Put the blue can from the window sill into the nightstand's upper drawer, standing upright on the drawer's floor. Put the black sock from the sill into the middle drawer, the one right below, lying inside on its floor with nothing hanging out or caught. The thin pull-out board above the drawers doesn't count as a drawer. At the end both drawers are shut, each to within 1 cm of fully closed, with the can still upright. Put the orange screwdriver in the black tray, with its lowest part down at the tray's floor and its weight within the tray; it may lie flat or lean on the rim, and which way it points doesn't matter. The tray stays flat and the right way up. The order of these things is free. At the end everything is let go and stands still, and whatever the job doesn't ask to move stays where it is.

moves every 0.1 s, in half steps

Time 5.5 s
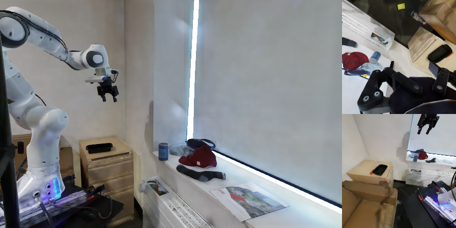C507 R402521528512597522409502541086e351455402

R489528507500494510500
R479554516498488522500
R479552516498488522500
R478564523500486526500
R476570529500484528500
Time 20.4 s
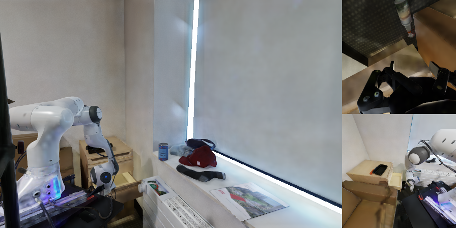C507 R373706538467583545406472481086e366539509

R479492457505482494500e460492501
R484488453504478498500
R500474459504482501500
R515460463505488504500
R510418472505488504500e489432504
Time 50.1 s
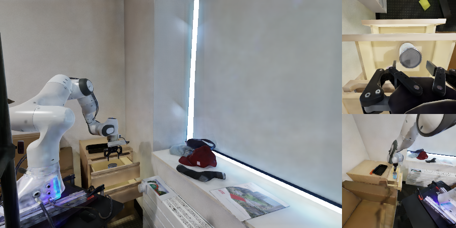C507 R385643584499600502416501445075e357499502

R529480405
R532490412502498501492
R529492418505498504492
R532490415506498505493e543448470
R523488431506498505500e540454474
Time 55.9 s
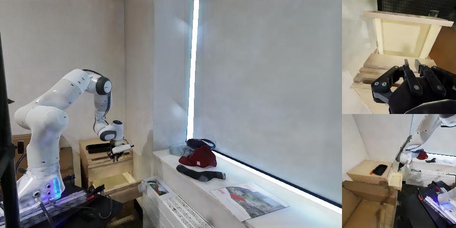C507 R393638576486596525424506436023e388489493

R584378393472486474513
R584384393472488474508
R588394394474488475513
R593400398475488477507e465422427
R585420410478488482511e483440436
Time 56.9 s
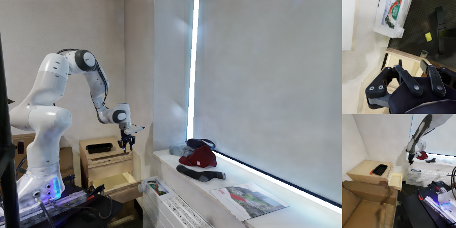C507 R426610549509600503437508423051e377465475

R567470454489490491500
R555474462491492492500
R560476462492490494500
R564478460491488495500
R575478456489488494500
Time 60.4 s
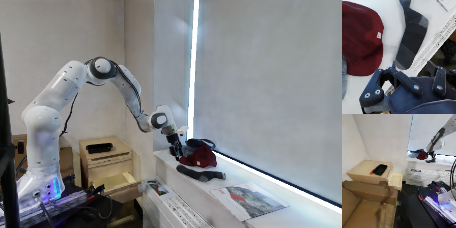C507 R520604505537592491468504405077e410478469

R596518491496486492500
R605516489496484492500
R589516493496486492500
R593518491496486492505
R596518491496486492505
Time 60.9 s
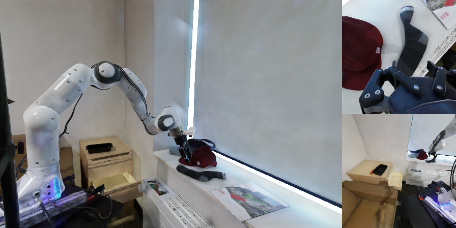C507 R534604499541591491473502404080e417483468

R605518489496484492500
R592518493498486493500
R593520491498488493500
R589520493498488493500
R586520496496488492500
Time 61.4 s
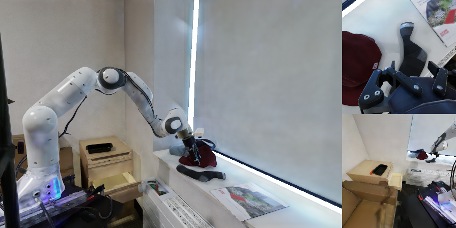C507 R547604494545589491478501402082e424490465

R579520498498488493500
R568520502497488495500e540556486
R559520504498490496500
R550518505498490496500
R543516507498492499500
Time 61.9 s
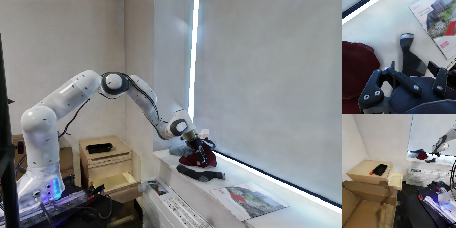C507 R556605491548587492482501402082e429495462

R538516508498492499500
R534518510498492499500
R532518508498494499500
R530520507497494500500
R526518509497494500500
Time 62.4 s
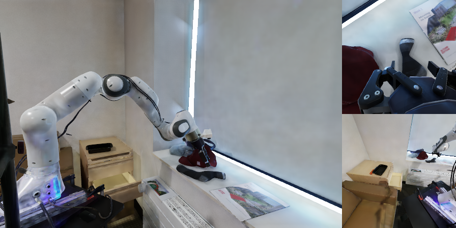C507 R560605490549587492483501401082e430497461

R521518509497494500500
R517518511
R513518513
R511518512
R510518510
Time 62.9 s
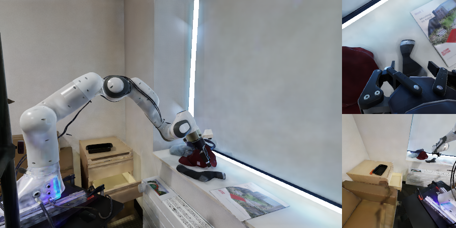C507 R562605490550586492485500401082e431499461

R508516509
R508512506
R505506504
hold
hold
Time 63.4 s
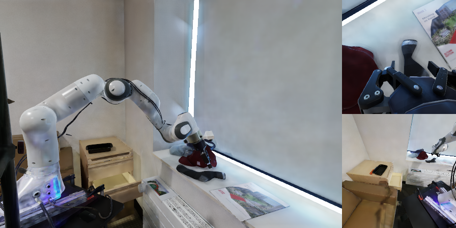C507 R563608491550586492486499401082e432501461

R497496500
R497498500
R496498502
R496498499
R496498499
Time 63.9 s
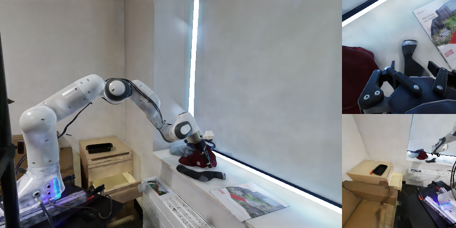C507 R563607492550587493486500401082e432502461

R496498499
R496498499
R496498499
R496498499
R496498499
R496498499
R496498499
R496498499
R496498499
R509526495500504500500
R521548494500508500500
R524550494500508500500
R538558495501506498500
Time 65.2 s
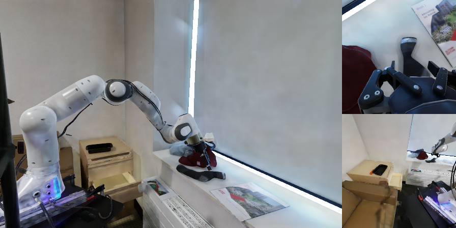C507 R562610491548588492484499401082e433503461

R547558497501504496500
R548556498501504496500
R546550501
R543544504
R540538508
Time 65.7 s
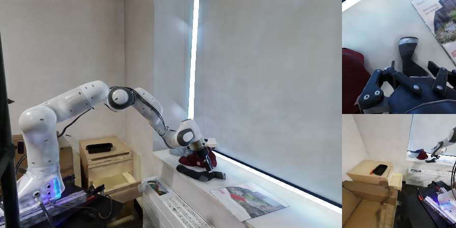C507 R566619489547588491482499402082e436512461

R538532508
R536530507
R532530506
R532530506
R529528506
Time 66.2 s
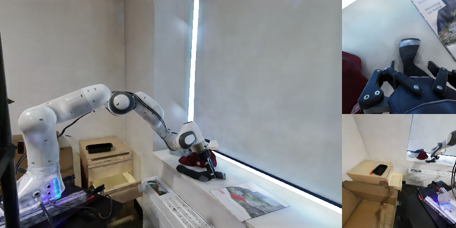C507 R569622489547588490482499402082e437517460

R526522506
R522518505
R519514505
R518512507
R518508507501500496460
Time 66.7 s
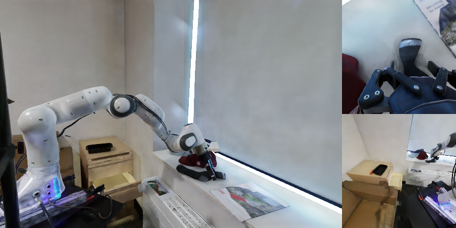C507 R570625489547588490482499402080e438521460

R516502508501500496460
R513496506501500496460
R506500502501500498460
R500506500500500500460
R494508501500500500460
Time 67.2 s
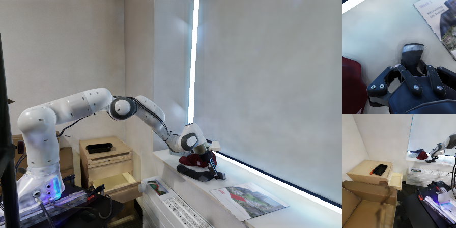C507 R573623489549587491482500402039e439523459

R493510502500500500460
R492512501499500502464
R492512501499500502464
R492512501499500502464
R492512501
R493512502
R492512501
R492512501
R492512501
R493512502
R492512501
R492512501
R492512501
R490512502
R492512501
R492512501
R492512501499500502516
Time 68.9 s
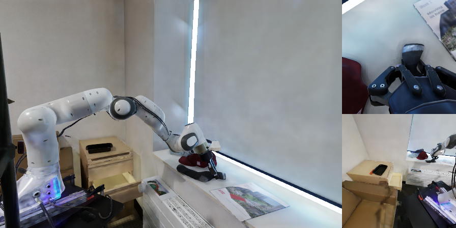C507 R573623489549587491482500402036e439523459

R492512501499500502516
R492512501499500502516
R492510501499500502509
R493508496
R494508495
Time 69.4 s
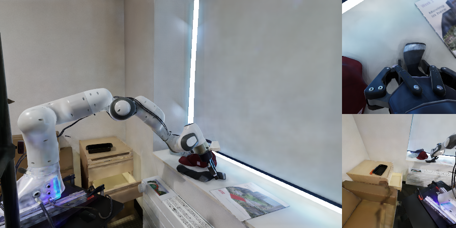C507 R573624490549587491482500402053e439523460

R494508495
R494508495
R494508495
R494508495
R494508495
R493502496
R491498495
R491498495
R491498495
R491498495
R491498495
R491498495
R491498495
R491498495
R491498495
R491498495
R491498495
R488490495
R483482496
R483486496
R483490496
R483492496
R483496496
R483496496
R483496496
R483496496499500502460
R483496496499500502460
R483496496499500502460
R481498497500500503461
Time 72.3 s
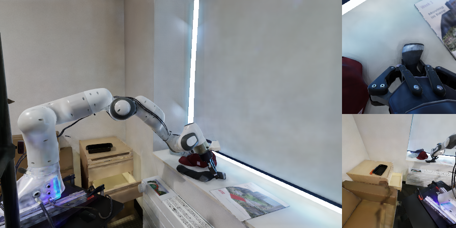C507 R573623490550586491482500402036e439523460

R480496496500500503465e495470503
R480496496500500503465
R480496496500500503465
R480496496
R480496496
R480496496
R480496496
R480496496
R480496496
R480496496
R480496496
R480496496
R480496496
R480496496
R480496496
R480496496500500503527
R480496496500500503527
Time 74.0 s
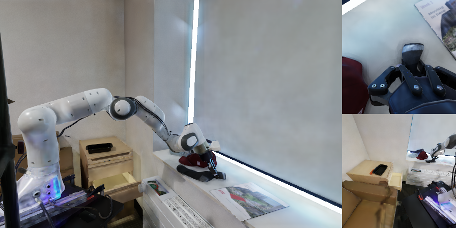C507 R573623490550586491482500402040e439523460

R480496496500500503527
R481494495499502502518
R484492492499502502509
R488488493
R492488491
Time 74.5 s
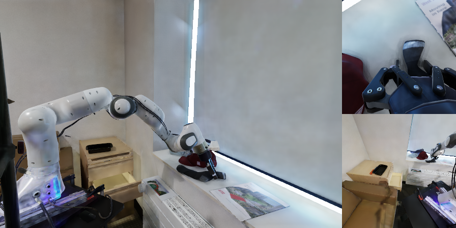C507 R571623490549587491483500402062e438521460

R495492491
R496500492
R498504496
R500506500
R502504501
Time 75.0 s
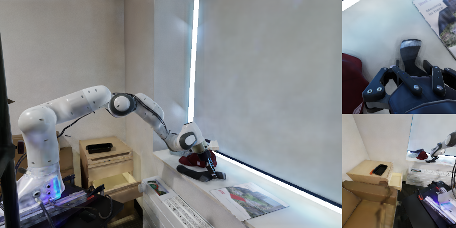C507 R570622489548587491482500402062e438519460

R500482503
R499462502
R493454502
R489452501
R487466500
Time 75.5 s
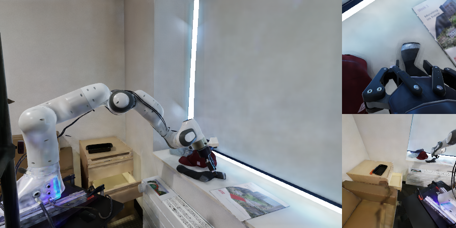C507 R570617490549586491482500402062e437515461

R488482498
R494504498
R500520497
R505528497
R508530499
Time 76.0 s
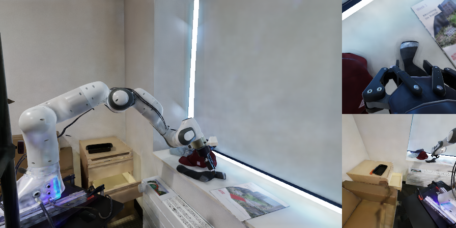C507 R568616489548587490481500402062e436513461

R513532500
R516528500
R519526503
R523524504
R527526505
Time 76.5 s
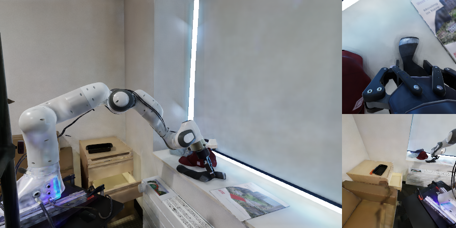C507 R567620489547588490481499402062e436514461

R527520505
R527516505
R527512505
R525510505
R525508505
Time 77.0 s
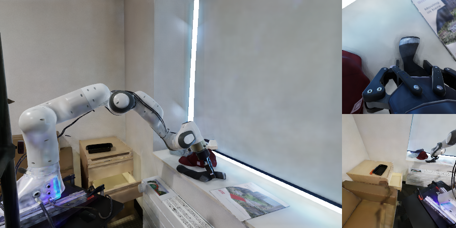C507 R568622489547587490481499402062e437516461

R525508505
R523506506
R522498508
R518488512
R511488512
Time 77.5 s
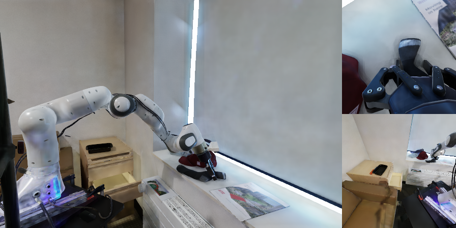C507 R570624488549587490481499402062e438520461

R505488509
R501490506
R497494500
R495498496
R494500495
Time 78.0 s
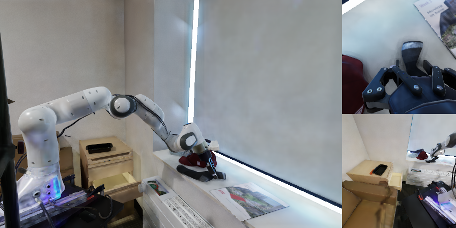C507 R571623490550586491482500402062e438521460

R494500498
R494498498
R496498499
R496496499
R496496499
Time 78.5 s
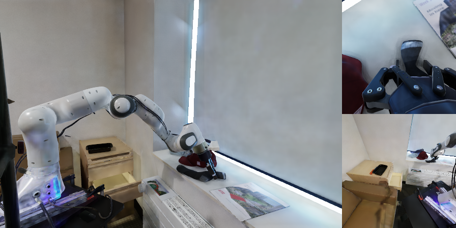C507 R571623490549587491481500402062e438521460

R497496500500498500460
R497496500500498500460
R496496499500498500460
R497498497500500500460
R497498497500500500461
